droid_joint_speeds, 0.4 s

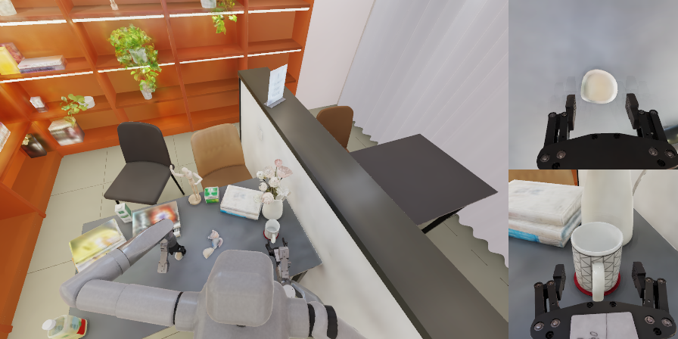R joints -20 49 -45 -132 22 -2 -48, 351 -129 123, 97 17 -16, 17 -98 1, 69. L joints -94 85 115 -113 40 -56 -54, 286 377 39, -1 0 -100, -2 100 0, 52. Camera -97 -16 1176, 66 2 -75, 7 -100 3

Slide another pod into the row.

[0.00, 0.00, 0.00, 0.00, 0.00, 0.00, 0.00, 0.00, 0.00, 0.00, 0.00, 0.00, 0.00, 0.00, 0.01, 0.24]
